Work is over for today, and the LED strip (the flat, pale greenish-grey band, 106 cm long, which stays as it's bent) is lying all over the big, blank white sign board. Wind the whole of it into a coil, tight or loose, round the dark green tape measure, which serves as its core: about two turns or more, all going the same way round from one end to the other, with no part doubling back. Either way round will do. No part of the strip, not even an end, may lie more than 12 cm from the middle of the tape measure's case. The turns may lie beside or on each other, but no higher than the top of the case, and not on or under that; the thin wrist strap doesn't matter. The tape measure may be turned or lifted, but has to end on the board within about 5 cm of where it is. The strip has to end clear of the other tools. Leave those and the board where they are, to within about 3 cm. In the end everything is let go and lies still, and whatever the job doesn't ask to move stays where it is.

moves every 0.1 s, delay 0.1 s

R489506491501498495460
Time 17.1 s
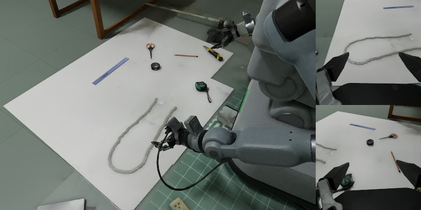C548 R574707551420558516518498598101e707618510 L502711398440561551565501576102e623624328

R479512482503496490460
R470509476503495490460
R478504483501497495461
R478505483502496495472
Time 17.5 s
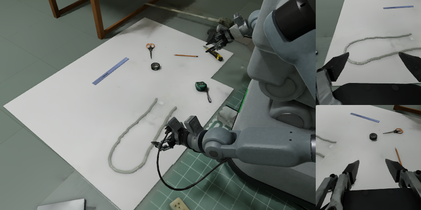C548 R566711544427567514513493599048e701625516 L502711398440561551565501576102e623624328

R478512481503495490485
R470510476502494490500
R478504484501497494500
R479505484501497494500e476515520
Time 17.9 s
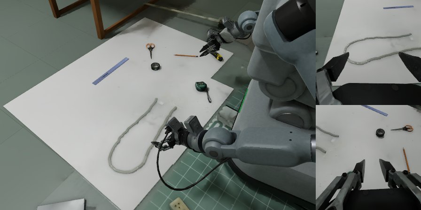C548 R559716538436575513507489599033e693632521 L502711398440561551565501576102e623624328

R477511481502495491500e467520525
R471511477502493490500
R480507485502496494500
R484508490504494492500e446480565
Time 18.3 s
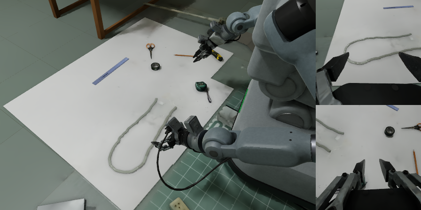C548 R549719531444582512499485599033e674634539 L502711398440561551565501576102e623624328

R480515479501494489500e426479566
R472512484504492489500
R481508489503494494500
R482508490502495494500
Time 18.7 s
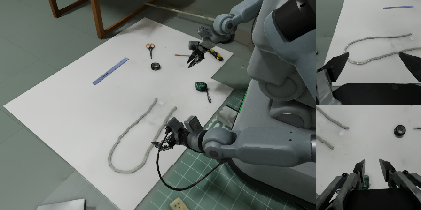C548 R542723523454588509491486599033e651628558 L502711398440561551565501576102e623624328

R480514483501495490500e426483522
R469511482502492490500e412479518
R479506493503494494500
R481508495503495493500
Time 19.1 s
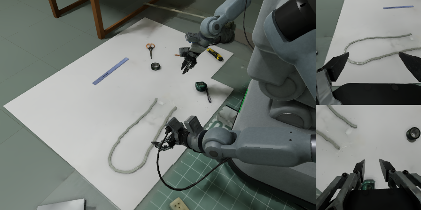C548 R533727515465593506481487597033e621622563 L502711398440561551565501576102e623624328

R481514486501495490500e432480497
R469512482501493491500
R479508495502495494500
R482509495502496493500e449478487
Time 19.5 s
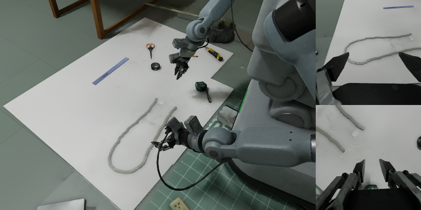C548 R525732507476597504472490596033e597615560 L502711398440561551565501576102e623624328

R480513487501495490500e435471477
R469511483501492491500
R478508497502495495500
R480509499502496494500e457478470
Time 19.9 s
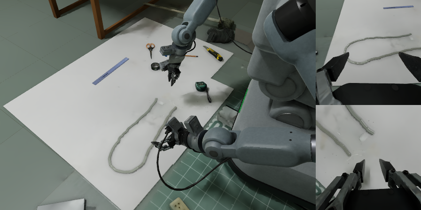C548 R518736500488599501464494593033e577607550 L502711398440561551565501576102e623624328

R479513489500495490500e444472452
R467511485500493491500
R475507500502496496500
R488503511503476500500
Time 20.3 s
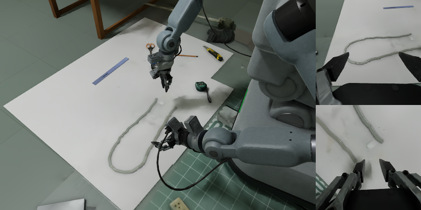C548 R510740492500600499457501590033e559599533 L502711398440561551565501576102e623624328

R499501508501454500500e485481480
R501499503501447499500
R500499504502447500500
R500500506502447500500
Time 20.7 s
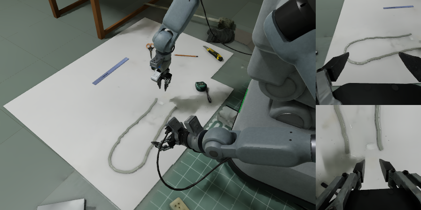C548 R508741494499600501407499536033e553593525 L502711398440561551565501576102e623624328

R501500502500448499500
R501500500500448500500
R501500499500447500500
R503501498500447499500e502504503
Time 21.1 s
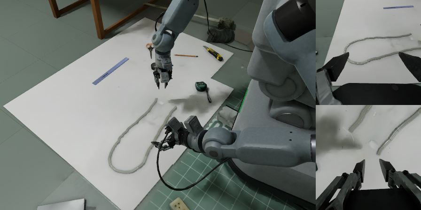C548 R507741495499600501409499458033e552593524 L502711398440561551565501576102e623624328

R501500499500448499500e502504503
R502500498499448499500
R501500499499448500500
R501500501501447500500e501502502
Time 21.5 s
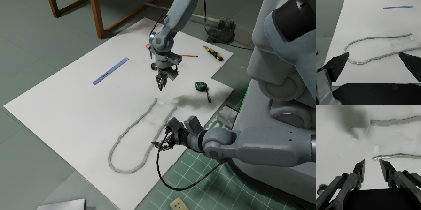C548 R506741494498600500467499406033e552593524 L502711398440561551565501576102e623624328

R501500500501447499500e502504504
R502501496499448499500
R502501497499448499500
R503500501500447499500
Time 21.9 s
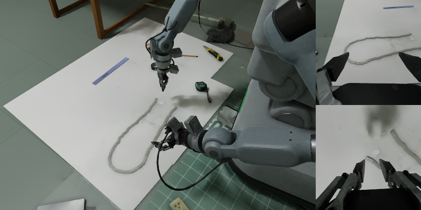C548 R506741493499600499544500410033e552593524 L502711398440561551565501576102e623624328

R502499500500446499500
R495509500497460502500
R489518499494474503500
R488522504494484504500
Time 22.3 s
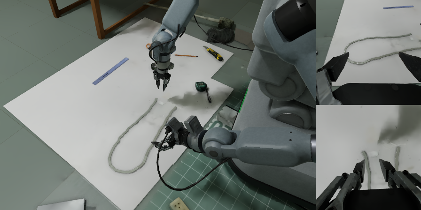C548 R505743492498600495584499446033e553594524 L502711398440561551565501576102e623624328

R488519503495489504500e509524507
R491515504496491503500e511523509
R494508500496496502500
R494506499497496502500
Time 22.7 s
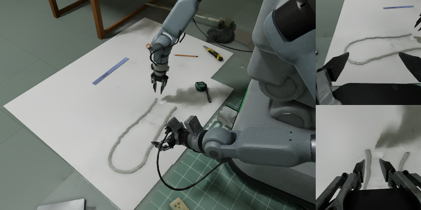C548 R501749493494599488592500461033e555603526 L502711398440561551565501576102e623624328

R494507499498495502500
R496508501499496502500e509516506
R497507501498496501500e511518508
R496506499497497501500
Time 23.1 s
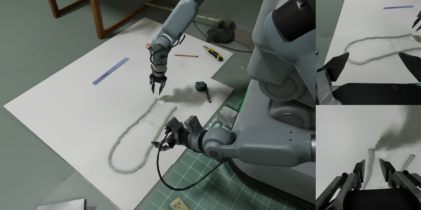C548 R499752493493598484595502468033e557607526 L502711398440561551565501576102e623624328

R493506499498496502500
R495506499498496502500
R499504500e506509503
R501502502e505507504
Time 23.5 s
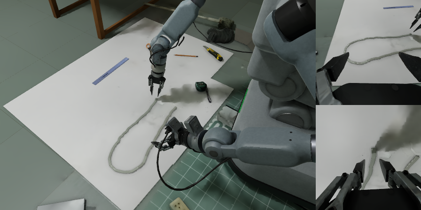C548 R497754493491598481596503472033e559610527 L502711398440561551565501576102e623624328

hold
hold
hold
hold
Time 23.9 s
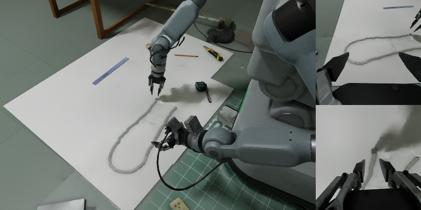C548 R497754493491598481596503472033e560612527 L502711398440561551565501576102e623624328

R501508499500498500500
R501515498500495501500
R501517498501494501500
R501515500501496500500
R500511500501497501500e507517497
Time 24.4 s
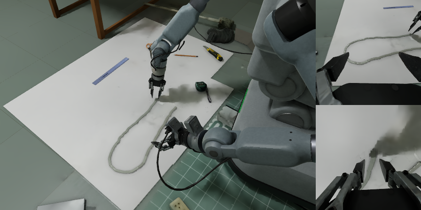C548 R498760491492598481598504479033e560616525 L502711398440561551565501576102e623624328

R502508502e509514503
R505506499
R505505500
R505505500
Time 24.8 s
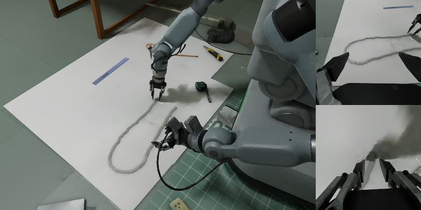C548 R499763492491598481598505480033e562620525 L502711398440561551565501576102e623624328

R506505500
R505504500e508508505
R505503500e508508504
R504503500
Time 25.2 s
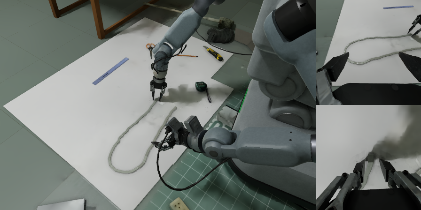C548 R499763492490598481598506480033e563621525 L502711398440561551565501576102e623624328

R505503500
R505503500
R505503500
R504503500
R504503500
R504503500
R505503500
R505503500
R504503500
R504503500
R504503500
R501501500500500499492
R498499500500500499492
R497500500500500500484
